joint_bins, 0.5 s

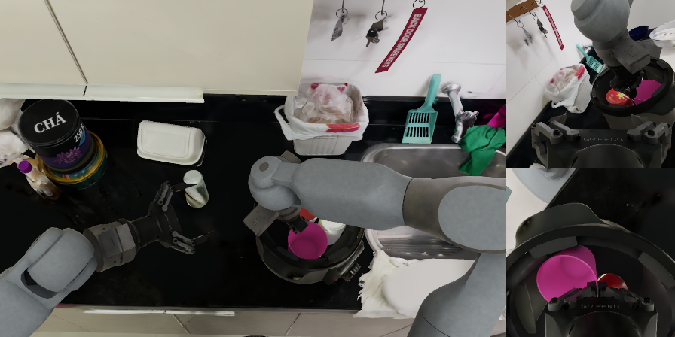R joints -114 -78 80 106 38 -22 -65, 406 -86 355, 11 -21 -97, 70 71 -7, 3. L joints 98 -12 -82 -141 -61 41 31, 372 112 525, 57 -68 -46, -82 -41 -41, 101. Camera 29 10 1308, 49 1 -87, 5 -100 2

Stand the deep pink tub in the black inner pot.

124 131 132 128 122 125 124 39 128 128 128 128 128 128 128 252
